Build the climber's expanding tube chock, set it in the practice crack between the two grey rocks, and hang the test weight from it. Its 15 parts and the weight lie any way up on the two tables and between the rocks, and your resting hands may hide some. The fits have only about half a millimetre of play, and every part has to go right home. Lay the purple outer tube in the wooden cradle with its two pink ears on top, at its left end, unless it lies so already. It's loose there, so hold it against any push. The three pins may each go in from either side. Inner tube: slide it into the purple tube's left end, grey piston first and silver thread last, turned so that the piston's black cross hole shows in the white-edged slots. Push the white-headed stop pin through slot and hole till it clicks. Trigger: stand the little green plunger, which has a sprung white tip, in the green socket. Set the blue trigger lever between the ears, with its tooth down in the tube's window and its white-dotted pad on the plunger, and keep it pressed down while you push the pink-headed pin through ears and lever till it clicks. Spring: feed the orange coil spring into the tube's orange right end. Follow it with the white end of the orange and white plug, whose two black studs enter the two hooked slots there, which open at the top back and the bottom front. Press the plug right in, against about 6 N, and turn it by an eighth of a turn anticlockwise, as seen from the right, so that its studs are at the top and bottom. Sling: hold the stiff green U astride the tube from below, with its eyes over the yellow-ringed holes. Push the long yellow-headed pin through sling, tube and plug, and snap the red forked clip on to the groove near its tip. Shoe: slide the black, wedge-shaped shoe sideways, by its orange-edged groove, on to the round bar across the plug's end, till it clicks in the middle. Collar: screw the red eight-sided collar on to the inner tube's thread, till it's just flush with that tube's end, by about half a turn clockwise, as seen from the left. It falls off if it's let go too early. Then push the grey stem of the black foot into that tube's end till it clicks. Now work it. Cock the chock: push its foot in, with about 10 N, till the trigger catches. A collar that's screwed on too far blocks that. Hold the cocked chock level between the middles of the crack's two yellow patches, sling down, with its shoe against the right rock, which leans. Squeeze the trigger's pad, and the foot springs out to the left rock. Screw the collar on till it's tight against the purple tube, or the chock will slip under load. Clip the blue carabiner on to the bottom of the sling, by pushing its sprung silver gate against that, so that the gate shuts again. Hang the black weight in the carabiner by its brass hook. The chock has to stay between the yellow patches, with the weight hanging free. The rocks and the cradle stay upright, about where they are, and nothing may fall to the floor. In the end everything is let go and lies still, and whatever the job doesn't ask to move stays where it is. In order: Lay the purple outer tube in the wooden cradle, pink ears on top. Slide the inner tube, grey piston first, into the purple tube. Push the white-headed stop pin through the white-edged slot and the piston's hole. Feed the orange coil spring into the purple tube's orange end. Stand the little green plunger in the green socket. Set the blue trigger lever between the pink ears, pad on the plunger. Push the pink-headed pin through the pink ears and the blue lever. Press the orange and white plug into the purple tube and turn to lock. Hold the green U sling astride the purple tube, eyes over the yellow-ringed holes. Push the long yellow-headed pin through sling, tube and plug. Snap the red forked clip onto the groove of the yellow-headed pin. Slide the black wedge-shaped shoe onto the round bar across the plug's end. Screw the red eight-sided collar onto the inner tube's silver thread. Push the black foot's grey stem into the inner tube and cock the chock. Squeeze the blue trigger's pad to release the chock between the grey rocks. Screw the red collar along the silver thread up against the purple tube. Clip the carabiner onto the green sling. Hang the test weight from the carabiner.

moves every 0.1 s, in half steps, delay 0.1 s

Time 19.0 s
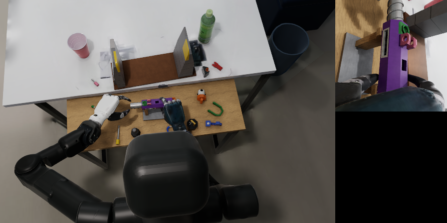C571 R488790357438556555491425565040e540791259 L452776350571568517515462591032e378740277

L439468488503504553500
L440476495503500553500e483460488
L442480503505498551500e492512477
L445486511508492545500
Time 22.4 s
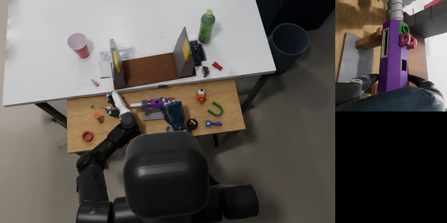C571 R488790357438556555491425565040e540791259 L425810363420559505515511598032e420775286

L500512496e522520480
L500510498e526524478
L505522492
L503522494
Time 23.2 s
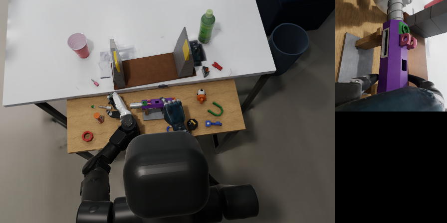C571 R488790357438556555491425565040e540791259 L425815362419559506515511598032e425780282

hold
hold
hold
L500500500502498500470
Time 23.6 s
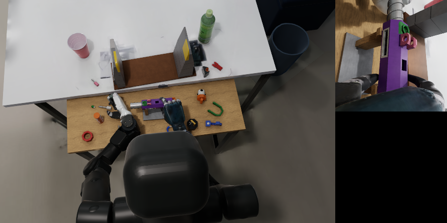C571 R488790357438556555491425565040e540791259 L425815362420559505515511598032e425780281

L500500500502498500470
L502500500500500500489
L500498500500500500489
L500498500500500500489
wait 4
L496476500502502502490
L492450497504506504490
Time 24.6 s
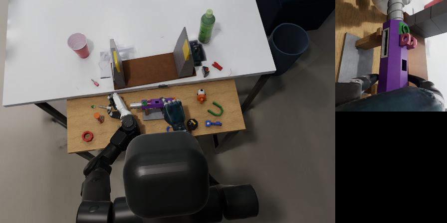C571 R488790357438556555491425565040e540791259 L425815362419559505515511598014e425780281

L491420493511512509490
L489404487517518514490
L492404475519522514490e445498463
L495410463521526516490e442498455
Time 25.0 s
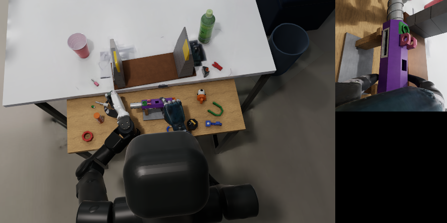C571 R488790357438556555491425565040e540791259 L424798360417553518524504597014e417779278

L505424450521528512490
L509430443519530510490
L522440432518532506490
L529448426518534502490
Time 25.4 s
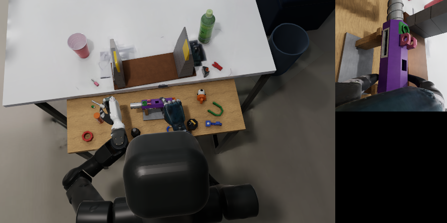C571 R488790357438556555491425565040e540791259 L426782351419542541541492591014e406778269

L539466421512536495490
L545478420509538491490
L555492427505540484490
L560504433502540482490
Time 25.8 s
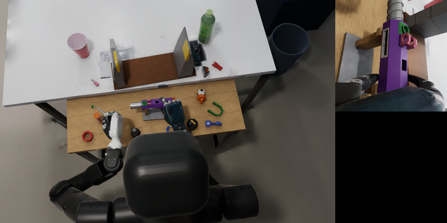C571 R488790357438556555491425565040e540791259 L434774337434540564562481576014e396775257

L565514444500538482490
L568522454498538480490
L573528466498538478490
L572532476500536480490
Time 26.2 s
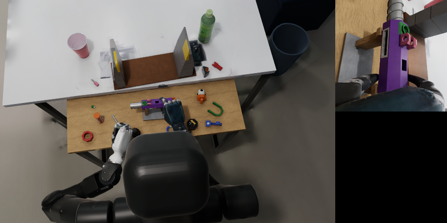C571 R488790357438556555491425565040e540791259 L448775327461546580577469555014e392773248

L573536491500536480490
L576536499502536480490
L571538514506534480490
L568538524508534479490e535526509
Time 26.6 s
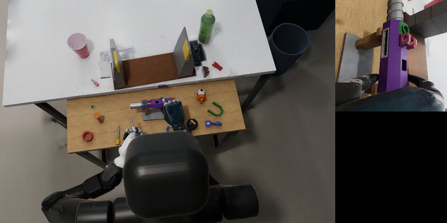C571 R488790357438556555491425565040e540791259 L463781325491548587583456533014e392774248

L553536539512530479490e541530512
L538534550512524477490
L524528546510518483490
L514512543507510487490
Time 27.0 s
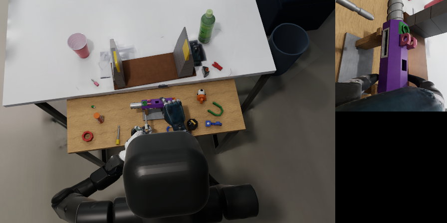C571 R488790357438556555491425565040e540791259 L474788331518541589581442511014e399779251

L504504524505504490490
L501500510e516510495
hold
hold
